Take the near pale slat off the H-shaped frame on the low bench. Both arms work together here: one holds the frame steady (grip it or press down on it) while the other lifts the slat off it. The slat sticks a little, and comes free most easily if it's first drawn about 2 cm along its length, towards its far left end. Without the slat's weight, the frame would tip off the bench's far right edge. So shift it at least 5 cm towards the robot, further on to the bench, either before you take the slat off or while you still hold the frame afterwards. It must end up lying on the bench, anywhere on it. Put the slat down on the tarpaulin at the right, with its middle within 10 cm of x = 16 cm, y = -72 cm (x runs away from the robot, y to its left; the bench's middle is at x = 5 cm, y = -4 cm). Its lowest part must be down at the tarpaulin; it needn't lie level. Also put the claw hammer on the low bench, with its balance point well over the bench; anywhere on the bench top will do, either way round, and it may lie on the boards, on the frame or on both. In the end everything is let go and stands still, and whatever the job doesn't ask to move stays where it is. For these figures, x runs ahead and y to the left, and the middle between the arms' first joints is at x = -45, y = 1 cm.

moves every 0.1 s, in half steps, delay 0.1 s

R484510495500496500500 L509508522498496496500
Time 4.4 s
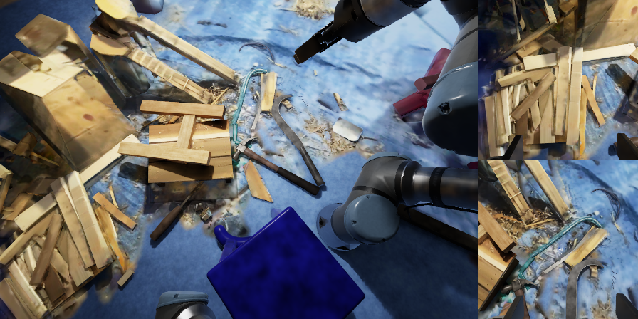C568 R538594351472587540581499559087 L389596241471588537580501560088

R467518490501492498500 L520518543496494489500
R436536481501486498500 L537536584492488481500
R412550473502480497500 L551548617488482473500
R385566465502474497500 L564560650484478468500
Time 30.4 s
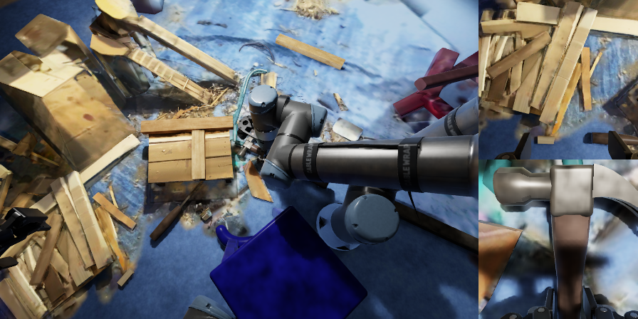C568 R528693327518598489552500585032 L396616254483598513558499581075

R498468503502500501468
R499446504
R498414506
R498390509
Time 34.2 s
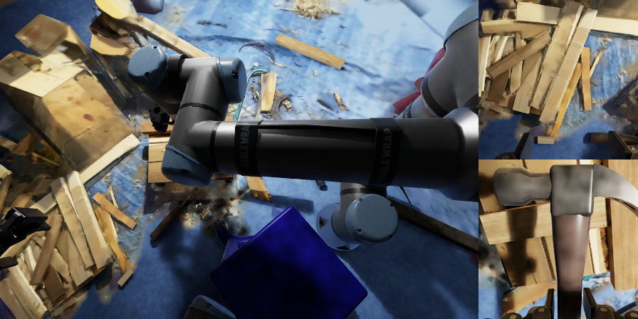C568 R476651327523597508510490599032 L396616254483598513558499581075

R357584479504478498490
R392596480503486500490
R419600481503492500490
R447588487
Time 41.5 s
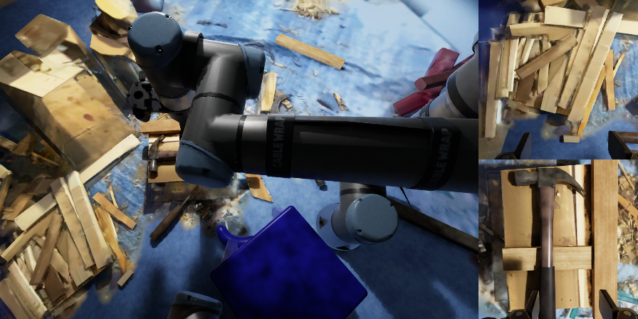C568 R466636327495599512498488599061 L384611239483598513558499581075

hold
hold
hold
hold
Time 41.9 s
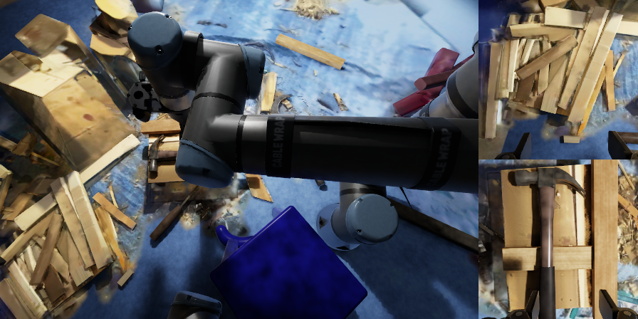C568 R466636327495599512498488599061 L384611239483598513558499581075

hold
hold
hold
hold
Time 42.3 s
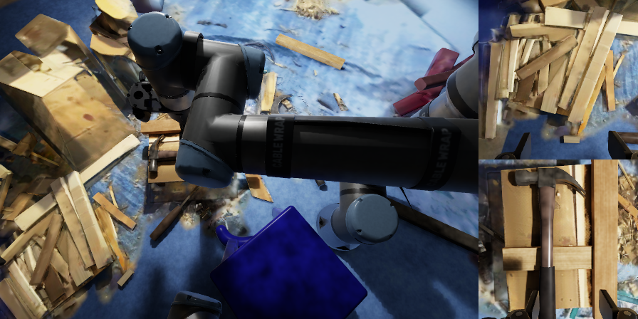C568 R466636327495599512498488599061 L384611239483598513558499581075

done
